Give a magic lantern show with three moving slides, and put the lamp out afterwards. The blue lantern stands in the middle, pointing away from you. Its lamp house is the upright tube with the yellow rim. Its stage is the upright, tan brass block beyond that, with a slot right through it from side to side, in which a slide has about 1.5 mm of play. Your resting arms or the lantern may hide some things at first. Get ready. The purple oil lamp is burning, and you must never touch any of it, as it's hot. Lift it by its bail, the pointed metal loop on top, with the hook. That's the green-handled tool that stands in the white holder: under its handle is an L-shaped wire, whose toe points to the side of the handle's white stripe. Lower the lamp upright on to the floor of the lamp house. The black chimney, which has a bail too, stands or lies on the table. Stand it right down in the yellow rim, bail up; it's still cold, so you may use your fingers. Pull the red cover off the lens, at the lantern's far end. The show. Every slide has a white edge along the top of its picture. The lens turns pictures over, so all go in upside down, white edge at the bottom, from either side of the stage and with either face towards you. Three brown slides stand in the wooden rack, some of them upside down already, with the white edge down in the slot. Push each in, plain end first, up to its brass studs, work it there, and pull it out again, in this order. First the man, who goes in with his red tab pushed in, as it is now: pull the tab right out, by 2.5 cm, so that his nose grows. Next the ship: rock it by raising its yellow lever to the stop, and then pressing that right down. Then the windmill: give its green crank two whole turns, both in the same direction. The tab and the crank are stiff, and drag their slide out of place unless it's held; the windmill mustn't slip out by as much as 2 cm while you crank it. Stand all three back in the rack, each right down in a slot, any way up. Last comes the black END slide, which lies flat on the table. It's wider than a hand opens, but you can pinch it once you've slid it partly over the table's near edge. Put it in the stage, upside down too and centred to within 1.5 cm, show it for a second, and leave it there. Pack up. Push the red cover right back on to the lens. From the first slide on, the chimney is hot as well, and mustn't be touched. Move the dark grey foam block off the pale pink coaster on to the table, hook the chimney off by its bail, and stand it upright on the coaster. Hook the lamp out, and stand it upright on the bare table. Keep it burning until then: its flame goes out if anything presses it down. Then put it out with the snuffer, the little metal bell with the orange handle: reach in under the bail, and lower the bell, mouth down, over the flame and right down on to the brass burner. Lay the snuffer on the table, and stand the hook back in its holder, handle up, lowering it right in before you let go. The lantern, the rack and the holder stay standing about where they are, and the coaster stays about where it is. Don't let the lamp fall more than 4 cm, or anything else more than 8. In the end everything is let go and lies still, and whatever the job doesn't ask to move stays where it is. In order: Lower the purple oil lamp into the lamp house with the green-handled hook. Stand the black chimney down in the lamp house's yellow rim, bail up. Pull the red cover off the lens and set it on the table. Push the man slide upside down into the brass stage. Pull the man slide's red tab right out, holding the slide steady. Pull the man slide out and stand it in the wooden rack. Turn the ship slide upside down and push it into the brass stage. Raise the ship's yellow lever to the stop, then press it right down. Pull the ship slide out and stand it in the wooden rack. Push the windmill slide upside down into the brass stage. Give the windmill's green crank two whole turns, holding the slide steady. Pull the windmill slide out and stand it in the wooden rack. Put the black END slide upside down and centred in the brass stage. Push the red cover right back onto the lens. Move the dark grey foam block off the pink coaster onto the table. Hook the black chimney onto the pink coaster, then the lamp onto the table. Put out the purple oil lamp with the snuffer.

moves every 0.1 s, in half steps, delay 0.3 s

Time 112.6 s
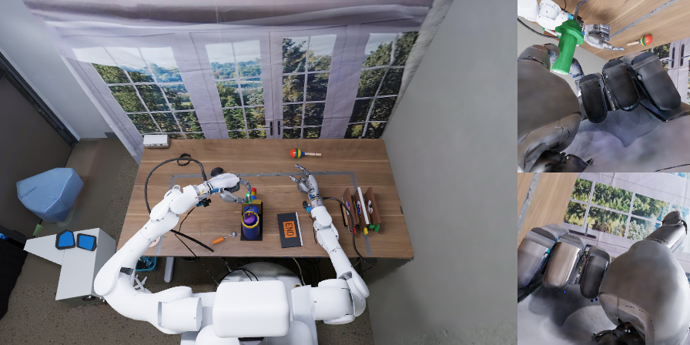C558 R534811445410485541469457415095e580793305 L483761387559578481531500595015e372757305

hold
hold
hold
hold
hold
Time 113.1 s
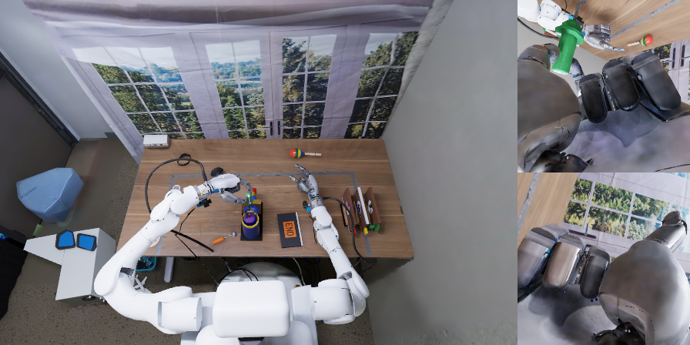C558 R534811445410485541469457415095e580793305 L483761387559578481531500595015e372757305

L500508500
L500518500
L498524498
L498524498
L498528500
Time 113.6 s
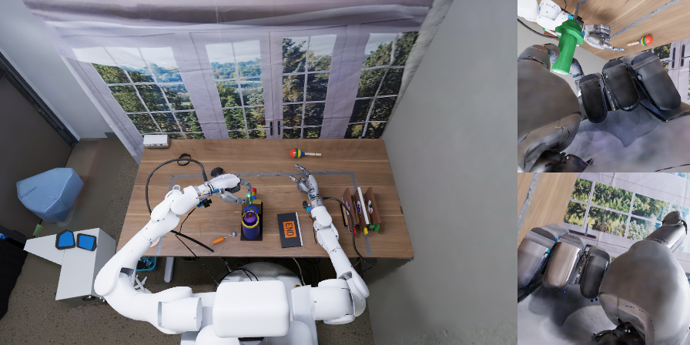C558 R534811445410485541469457415095e580793305 L483762387559578481531500595015e372757305

L498532500
L498542498
L498548498
L498554498
L500552498
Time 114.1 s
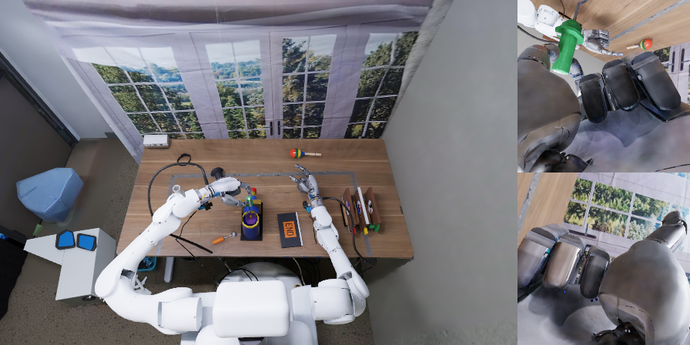C558 R534811445410485541469457415095e580793305 L483769387559578481531499595015e372759303

L500552498e509526490
L500552498e511526491
L500552498
L500552498
L500550498
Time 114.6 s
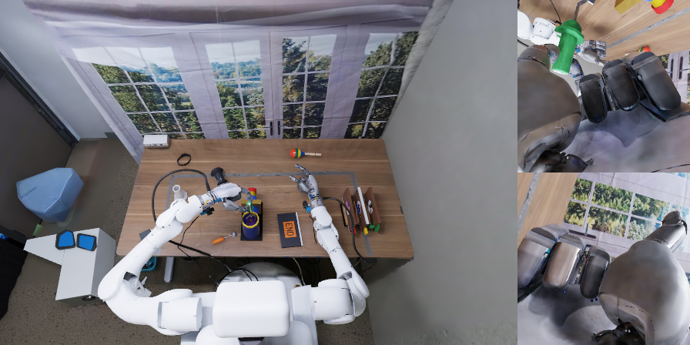C558 R534811445410485541469457415095e580793305 L483780387559579482531499595015e373763301

L500546498
L500534498
L500526498
L500520500
L500520500
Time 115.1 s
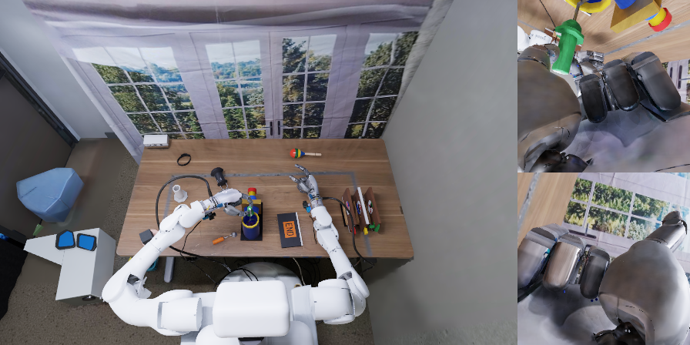C558 R534811445410485541469457415095e580793305 L483792387559579481531499595014e375768299

L500524500
L500528498
L500518498
L500508498
hold
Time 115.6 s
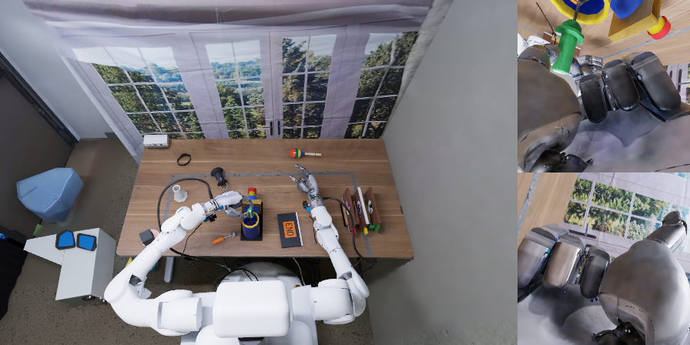C558 R534811445410485541469457415095e580793305 L483798387559578481531499595014e376770298

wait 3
L495500510
L491498518
L489494523502500502490
L489490523
L493472516
